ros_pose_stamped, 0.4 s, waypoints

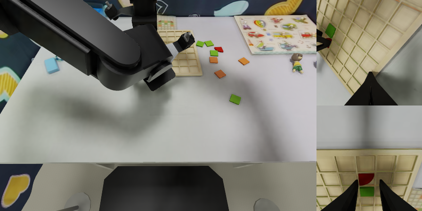R 633 61 21, 0 -1 -100, 100 3 0, 34. L 494 39 19, 53 -1 -85, -71 -55 -44, 0. Base. Camera 217 25 320, 49 0 -87, 0 -100 0
right_pose: {position: {x: 0.6327, y: 0.0613, z: 0.0210}, orientation: {x: 0.698, y: 0.716, z: -0.001, w: 0.003}}
right_gripper: {position: 0.0341}
left_pose: {position: {x: 0.4944, y: 0.0389, z: 0.0191}, orientation: {x: -0.845, y: 0.456, z: -0.245, w: 0.129}}
left_gripper: {position: 0.0000}
base: {forward: 0.0000, left: 0.0000, turn_left: 0.000}

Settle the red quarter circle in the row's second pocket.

right_pose: {position: {x: 0.6318, y: 0.0587, z: 0.0204}, orientation: {x: 0.698, y: 0.716, z: -0.001, w: 0.003}}
right_gripper: {position: 0.0349}
left_pose: {position: {x: 0.4964, y: 0.0427, z: 0.0161}, orientation: {x: -0.851, y: 0.450, z: -0.238, w: 0.131}}
base: {forward: -0.0001, left: 0.0000, turn_left: 0.000}
